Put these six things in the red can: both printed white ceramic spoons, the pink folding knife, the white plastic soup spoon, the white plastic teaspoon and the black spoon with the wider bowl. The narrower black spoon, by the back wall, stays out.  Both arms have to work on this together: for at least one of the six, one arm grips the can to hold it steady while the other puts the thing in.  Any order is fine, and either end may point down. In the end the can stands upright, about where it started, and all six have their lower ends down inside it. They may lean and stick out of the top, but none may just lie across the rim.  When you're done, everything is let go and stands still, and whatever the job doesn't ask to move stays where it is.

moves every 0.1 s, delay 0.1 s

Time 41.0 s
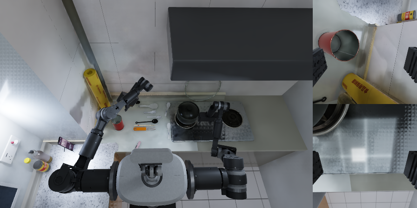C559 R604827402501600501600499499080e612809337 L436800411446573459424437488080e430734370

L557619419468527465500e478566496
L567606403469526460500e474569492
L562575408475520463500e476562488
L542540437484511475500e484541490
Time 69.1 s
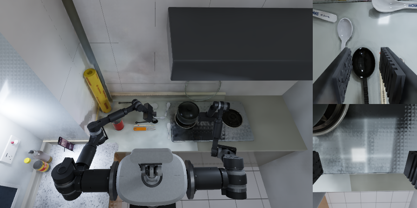C559 R604827402501600501600499499080e612809337 L502842423559581502503500400028e398776363

L489517524500488486500e490532478
L487516517500490491500e492523483
L491511509500494495500e495514489
L496505502e498506495
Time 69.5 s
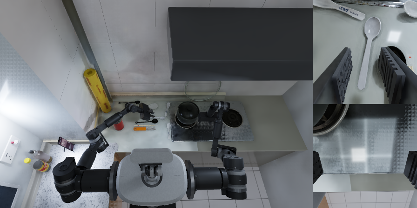C559 R604827402501600501600499499080e612809337 L498848431569571512516500401028e395787356

L499502500
L499501500
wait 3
L500504501
L499507501
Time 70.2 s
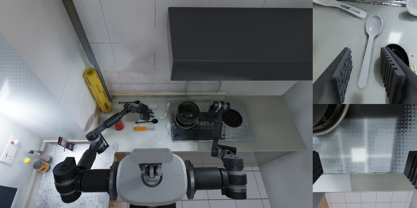C559 R604827402501600501600499499080e612809337 L497848432569571512517500401028e395788355

L499509501
L500508500
L500507500
L500507500
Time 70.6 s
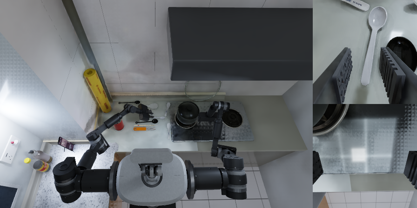C559 R604827402501600501600499499080e612809337 L496852432569571512517501401028e396789354

L500506500
L501505500
L500505500
L500504500
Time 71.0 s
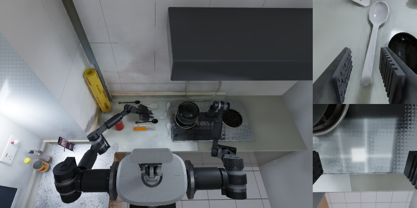C559 R604827402501600501600499499080e612809337 L496854432569571512517501401028e397789354

L500504500
L500503500
L500503500
L500503500
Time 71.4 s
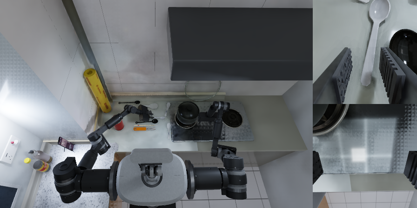C559 R604827402501600501600499499080e612809337 L496856432569571512517501401028e397790354

L500503500
L500502500
L500502501
L501503500
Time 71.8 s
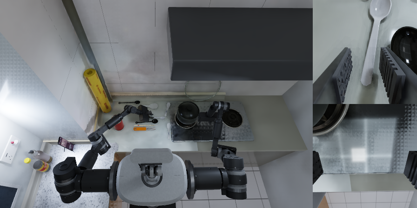C559 R604827402501600501600499499080e612809337 L496857433569571512517500401028e398790354

L501502500
L500502500
L500502500
L500503500
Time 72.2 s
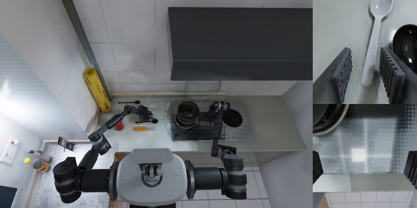C559 R604827402501600501600499499080e612809337 L496858433569571512517500401028e399790354

L500503500
L500502500
hold
hold
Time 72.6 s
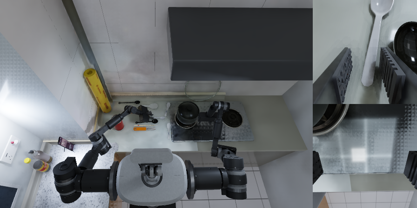C559 R604827402501600501600499499080e612809337 L496858433569571512517500401028e399790353

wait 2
L500501500
L500502500
L500502500
L500503500
L500503500
L500500500
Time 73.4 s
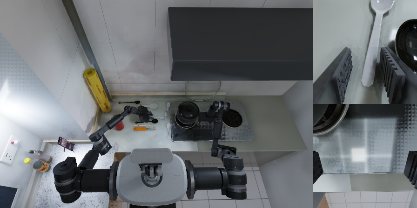C559 R604827402501600501600499499080e612809337 L496859433569571512517500401028e400790353

L500500500
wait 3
L500500500500500500494
L500500500500500500494
L500500500500500500489
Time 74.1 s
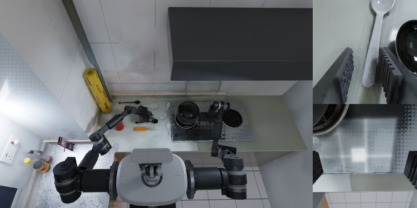C559 R604827402501600501600499499080e612809337 L496859433569571512517500402024e400790353

L500500500500500500489
L500500500500500500490
L500500500500500500492
L500500500500500500494
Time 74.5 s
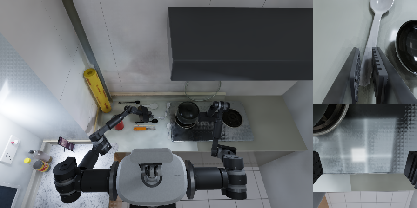C559 R604827402501600501600499499080e612809337 L496859433569571512517500402012e400790353

L500500500500500500495
L500500500500500500495
L500494500500500500504
L500487500
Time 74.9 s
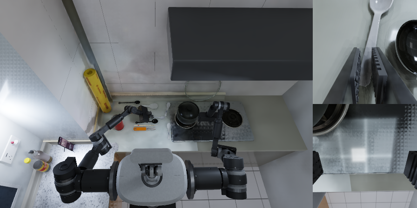C559 R604827402501600501600499499080e612809337 L497858433570571512517500402011e399790354

L501472500
L499460501
L498473502
L498492502
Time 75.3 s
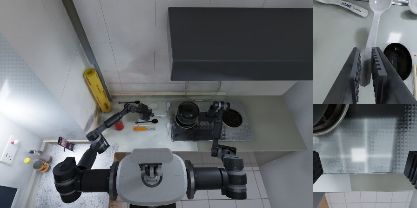C559 R604827402501600501600499499080e612809337 L497848432570570512517500401011e395788355

hold
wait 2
L500499498501502501500e499500500
L499495492504507502500e498501499
L497490485508513505500e496503498
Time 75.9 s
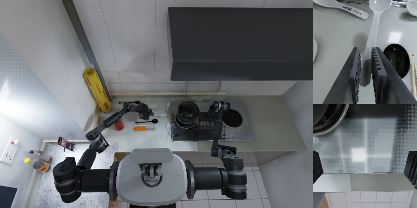C559 R604827402501600501600499499080e612809337 L497846432569571511514502401011e394788355

L494485480512519508500e494504497
L489480478516524509500e493505496
L482475479519526511500e491506495
L473471482522527514500e490507494
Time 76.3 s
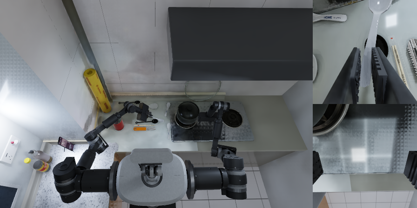C559 R604827402501600501600499499080e612809337 L493840423561579506481522404011e392789354

L465466487524527516500e489507494
L456461492525526517500e489507493
L448457497525524518500e489508492
L441453500524519519500e489508492
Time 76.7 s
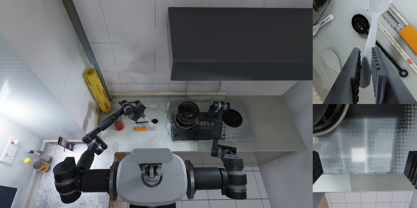C559 R604827402501600501600499499080e612809337 L472823418539590517434541437011e387792351

L436450501523515520500e488507492
L433450499521512519500e489507492
L433452496518508518500e489507492
L436456492515504516500e491506493
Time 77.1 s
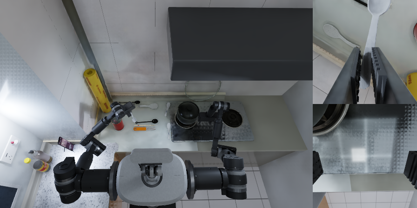C559 R604827402501600501600499499080e612809337 L444803417516590540413532463011e383795348

L443462489512501513500e492505494
L452470488509500510500e493504494
L464479490506500508500e495503496
L479489493503499504500e497502498
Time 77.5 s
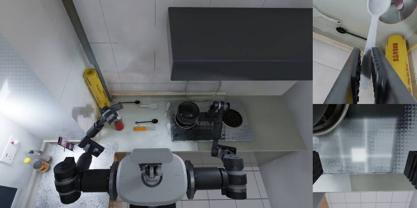C559 R604827402501600501600499499080e612809337 L425791413503586551408522468011e380796346

L493496497e499501499
hold
hold
hold
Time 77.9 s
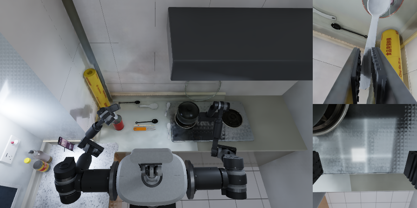C559 R604827402501600501600499499080e612809337 L421789412500585553408520468011e380798345

hold
L501509502e500505494
L503532505500500499500e500519478
L503560505499499498500e500534458
L501582500e500541443
L498588494498500501504e500539437
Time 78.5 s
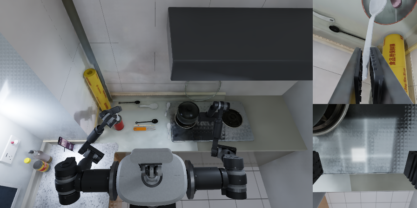C559 R604827402501600501600499499080e612809337 L422804415502584554408523468007e380806334

L496578488498501502500e501531442
L496553487498501502504e501519460
L500500500500500500500
L500500500500500500504
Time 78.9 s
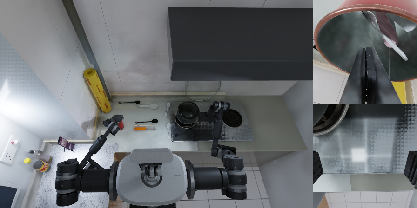C559 R604827402501600501600499499080e612809337 L421829412500585553407520468000e380817315

L501505501
L499509496
hold
hold
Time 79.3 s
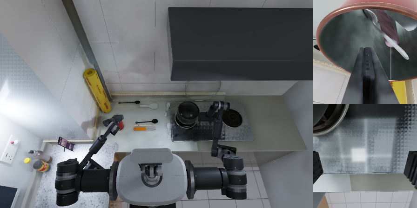C559 R604827402501600501600499499080e612809337 L421829412501585553407521468000e381817316

hold
L500493500500500500519
L500486500500500500519
L501475501500500500514
L501468501500500500506
L501478502
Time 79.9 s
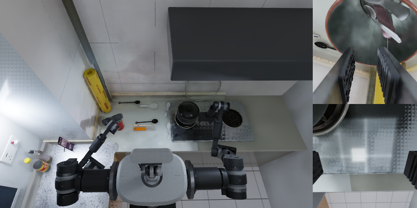C559 R604827402501600501600499499080e612809337 L420821412500585552407520468025e382815319

L501492502
hold
hold
L501500500500499499500e500501499
L503499501501497495500e502502497
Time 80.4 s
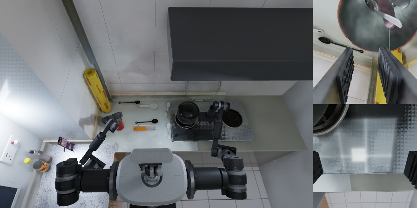C559 R604827402501600501600499499080e612809337 L421818413500585553407520468025e383814322

L505498502501494491500e505503495
L507499502500490487500e508505493
L509498503500487483500e511506491
L510497504500485479500e513507488
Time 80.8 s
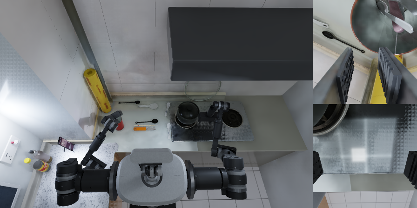C559 R604827402501600501600499499080e612809337 L423817414508583555418537456025e386816319

L510497504500482476500e515508486
L509497504499480474500e516508484
L508497504497479472500e518508484
L505496504497477470500e520508482
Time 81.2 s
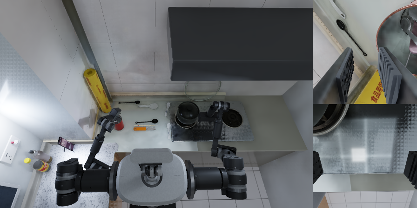C559 R604827402501600501600499499080e612809337 L427816416521578559448560439025e391819314

L503496505496476468500e521508480
L500498504495476467500e521507480
L496498504494475467500e521507479
L493500502493475468500e522506479
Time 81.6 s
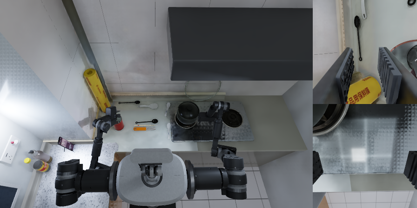C559 R604827402501600501600499499080e612809337 L427813419535566566513567427025e400822306

L491502502493476468500e522505479
L489504501493477469500e521504479
L486505499492478471500e520503480
L485506498493480472500e520502482
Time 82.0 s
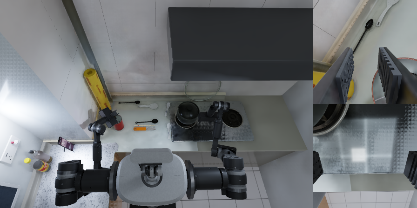C559 R604827402501600501600499499080e612809337 L422814420538557573559546433025e408824299

L485506498494481474500e518501482
L485508497494483478500e516500484
L486508497495486481500e513500487
L489507497496489485500e511500489
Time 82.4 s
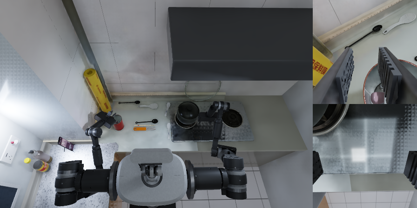C559 R604827402501600501600499499080e612809337 L415816419537548579587511452025e415824292

L492505497497492489500e508500492
L495503498498495493500e505500495
L498502499499498498500e502500498
hold
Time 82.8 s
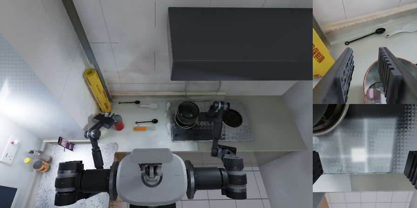C559 R604827402501600501600499499080e612809337 L413817418536547581591501459025e417824290

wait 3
R496498501e502499501
R485496500500498500500e506496503
R471494497500495499500e511493505
R463493491500493498500e516490507
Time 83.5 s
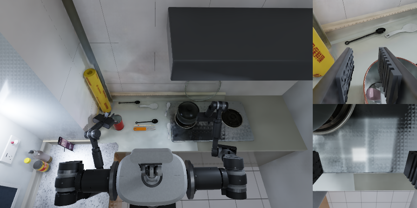C559 R599827402500600500600500501080e614808337 L413818418536547581591500459025e417824290

R461495483498492497500e520487508
R465499474496492496500e522485509
R473503468494493495500e522485508
R483505466494495494500e521486507
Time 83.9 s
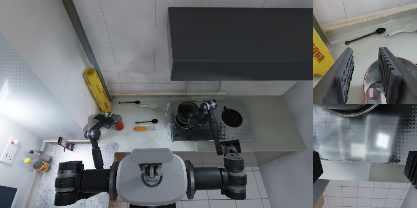C559 R581826391505600495599496512080e622803340 L413818418536547581591500459025e417824290

R491505470495496494500e517488505
R497503481496497496500e511492503
R500501493e504496502
hold
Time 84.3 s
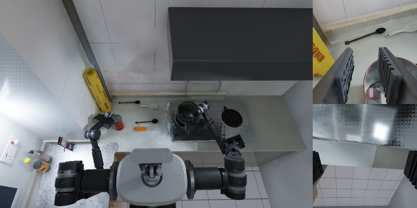C559 R579827382510599490598491516080e627800342 L413818418536547581591500459025e417824290

hold
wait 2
R496503502501501500500e499501500
R487509505505503499500e496501501
R474517508509504498500e492501501
